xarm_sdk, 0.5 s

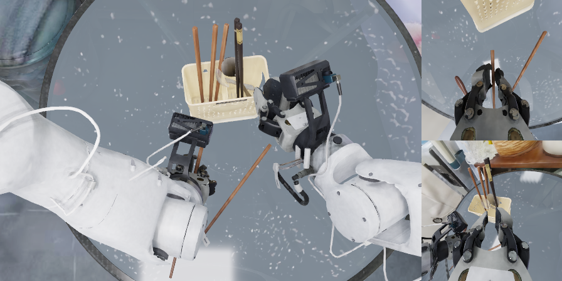R 469 -27 204, 70 61 -37, 53 -79 -31, 16. L 358 72 47, 47 -9 -88, -15 -99 2, 6. Camera 212 30 943, 22 2 -97, 10 -100 0
right.set_servo_cartesian([468.7, -27.0, 204.1, -140.2, -61.4, -2.4])
right.set_gripper_position(110)
left.set_servo_cartesian([357.6, 72.3, 47.4, 178.8, -28.8, -8.3])
left.set_gripper_position(43)

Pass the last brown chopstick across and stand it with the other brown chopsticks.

right.set_servo_cartesian([436.6, -22.5, 187.7, -144.7, -51.6, -6.2])
right.set_gripper_position(118)
left.set_servo_cartesian([371.6, 88.5, 112.2, 176.1, -38.0, -13.6])
left.set_gripper_position(0)
